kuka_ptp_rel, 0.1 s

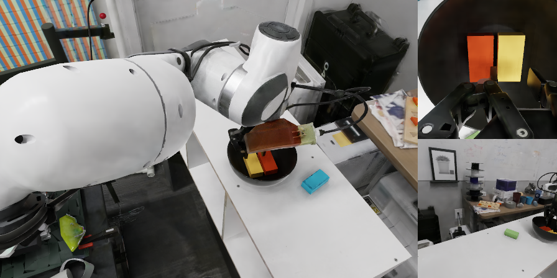R joints -67 55 69 -114 -61 122 -50, 593 -35 361, 2 4 -100, -99 14 -1, 42. Camera 339 -445 974, 20 61 -77, 95 -31 0

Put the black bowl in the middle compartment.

PTP_REL {A1 -2.06, A2 -0.61, A3 1.15, A4 -1.28, A5 0.66, A6 1.51, A7 2.89}
GRIP(37.6)
